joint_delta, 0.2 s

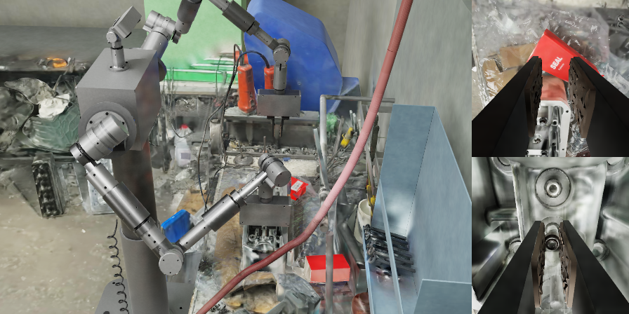R joints 132 -83 -91 -91 37 122 -60, 441 -292 124, -1 0 -100, 100 4 -1, 10. L joints -68 91 84 -102 -28 -51 86, 459 145 248, 0 0 -100, 100 5 0, 19. Camera 487 -1560 1301, -9 82 -56, 99 10 0

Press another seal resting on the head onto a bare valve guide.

R496500498500498495500495 L500500500500500500500499
